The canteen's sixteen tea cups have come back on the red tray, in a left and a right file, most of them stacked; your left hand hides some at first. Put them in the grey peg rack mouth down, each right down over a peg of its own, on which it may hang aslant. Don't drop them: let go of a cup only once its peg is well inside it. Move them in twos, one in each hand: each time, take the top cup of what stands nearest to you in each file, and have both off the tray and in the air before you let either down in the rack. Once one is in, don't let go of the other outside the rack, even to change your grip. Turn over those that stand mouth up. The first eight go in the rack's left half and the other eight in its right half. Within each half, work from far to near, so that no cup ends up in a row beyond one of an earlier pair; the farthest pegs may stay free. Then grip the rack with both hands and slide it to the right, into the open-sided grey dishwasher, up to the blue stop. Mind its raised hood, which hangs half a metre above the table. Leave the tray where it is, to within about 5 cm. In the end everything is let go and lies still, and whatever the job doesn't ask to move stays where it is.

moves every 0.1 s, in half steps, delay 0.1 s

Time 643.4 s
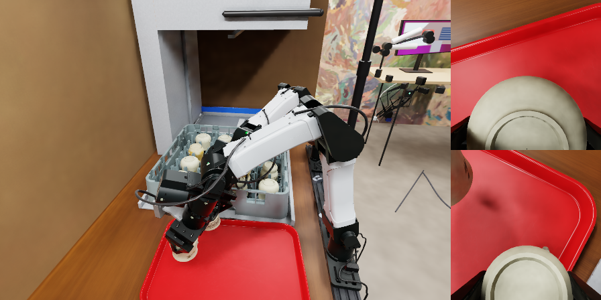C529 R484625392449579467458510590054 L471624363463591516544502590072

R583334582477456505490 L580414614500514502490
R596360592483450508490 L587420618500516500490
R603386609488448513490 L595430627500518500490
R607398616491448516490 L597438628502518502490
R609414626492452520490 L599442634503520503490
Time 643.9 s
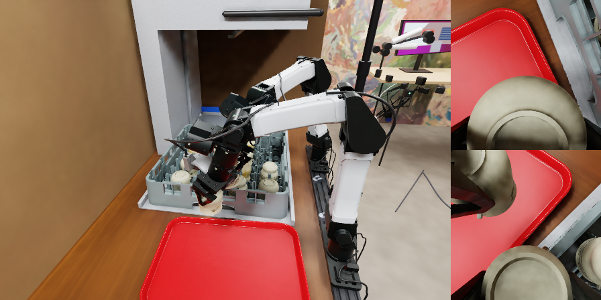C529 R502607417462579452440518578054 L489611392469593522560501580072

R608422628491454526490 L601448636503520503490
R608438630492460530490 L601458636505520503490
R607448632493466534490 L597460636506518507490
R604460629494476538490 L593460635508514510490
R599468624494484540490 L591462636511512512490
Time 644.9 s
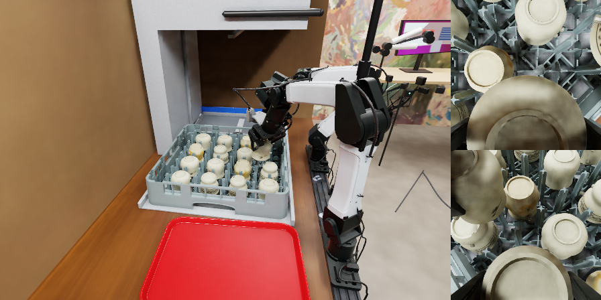C529 R542606479441568457443502582055 L533609452477590537585499553072

R546500572517526541490 L549504594516494507490
R535502556520520535490 L537504574514492507490
R526504545523516530490 L528502562511492506490
R512494520519504522490 L510492537510492506490
R504486499514494517490 L496482521507492505490
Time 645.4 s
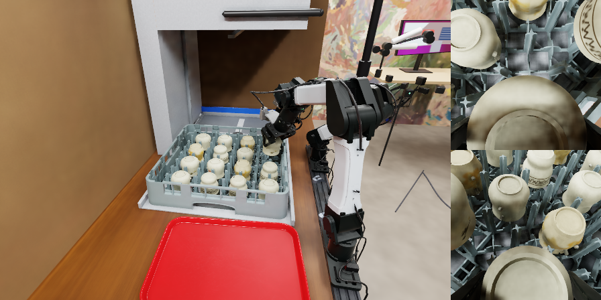C529 R550610494423561480465486593055 L544614467476587542585498553072

R498480490507490515490 L488476511507494505490
R496482491505492511490 L488476511507496505490
R496482491504494509490 L490480508505496505490
R496482491502494510490 L490480508505496505490
R496484493502496508490 L492482508505498503490
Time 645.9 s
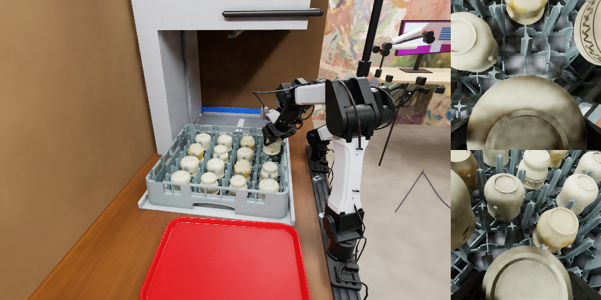C529 R550609493422559480463482591055 L543613468474586543584498554072

R497488495501496506490 L495488505
R499492496 L497494503
R500494498
R500496500
R498496502
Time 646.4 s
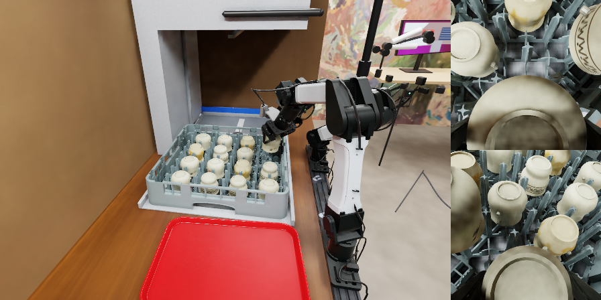C529 R550608492420557479462481590055 L542612469473586544584498555072

hold
hold
R498496502
R498496502
R500496502
R501496504
R498496502
R498498502
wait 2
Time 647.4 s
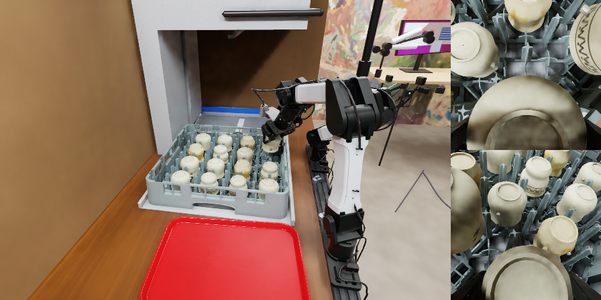C529 R550608492420557479462481590055 L542612469473586544584498555072

hold
hold
R499516504498496492490 L502514500498500498490
R495532507495492487490 L504528501493498497490
R492562510492484473490 L504558501485498497490
R490582510490474465490 L503584503480498494490
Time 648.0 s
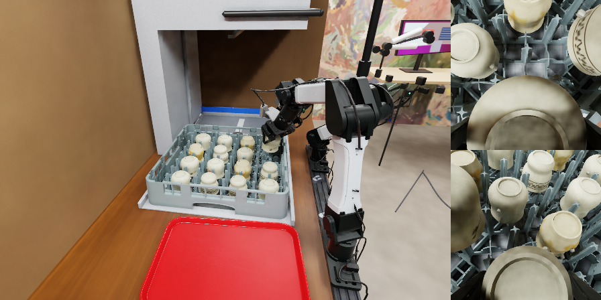C529 R549612493425561474458488590055 L542614469474587543584498555072

R493584506491474467490 L502584502480496494490
R495574505496476474490 L502572502485496495490
R498548502503482485490 L502550500489496496490
R500534498502486489490 L502534500493496497490
R502518498503490495490 L502522498
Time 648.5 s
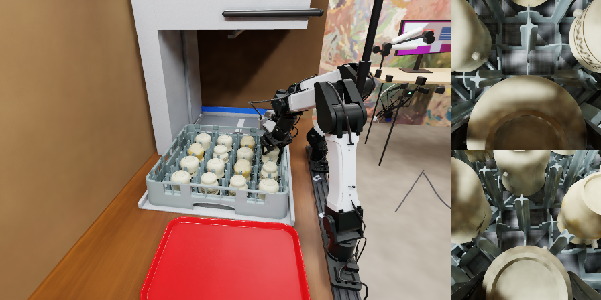C529 R548626495442571460446504584055 L542627470476591534583502555072

R502510498504494499490 L502512498
R500504498504496501490 L503510495
R500502498 L503510495
R501504496 L503510495
R501502496 L503510495
